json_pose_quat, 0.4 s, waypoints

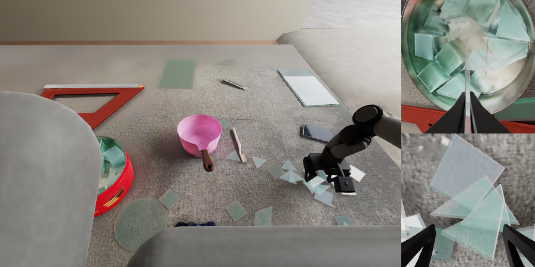R 415 -340 19, -10 -1 -100, 4 100 -1, 71. L 388 478 178, 19 -34 -92, -78 52 -35, 4. Base. Camera 62 59 603, 70 -1 -72, -1 -100 0
{"right": {"position": [0.415, -0.340, 0.019], "rotation": [0.049, -0.022, -0.999, 0.004], "gripper": 0.071}, "left": {"position": [0.388, 0.478, 0.178], "rotation": [0.006, -0.446, 0.873, -0.198], "gripper": 0.004}, "base": [0.000, 0.000, 0.000]}

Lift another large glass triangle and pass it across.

{"right": {"position": [0.418, -0.342, 0.020], "rotation": [0.046, -0.023, -0.999, 0.005], "gripper": 0.072}, "left": {"position": [0.388, 0.477, 0.179], "rotation": [0.007, -0.447, 0.872, -0.198], "gripper": 0.000}}
